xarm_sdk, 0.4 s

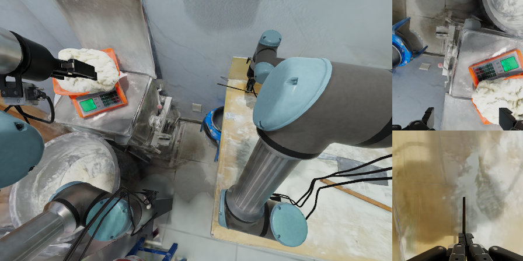R 615 -260 49, -1 0 -100, -95 31 1, 4. L 371 334 428, 48 1 -88, 0 100 2, 88. Camera 72 -2 767, 38 2 -92, 2 -100 -2
right.set_servo_cartesian([614.9, -260.2, 48.5, 179.6, -0.1, -107.9])
right.set_gripper_position(39)
left.set_servo_cartesian([370.9, 334.4, 428.0, 178.9, 28.6, 179.2])
left.set_gripper_position(850)

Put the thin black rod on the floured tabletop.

right.set_servo_cartesian([613.6, -262.5, 51.2, 179.8, 0.0, -107.7])
right.set_gripper_position(0)
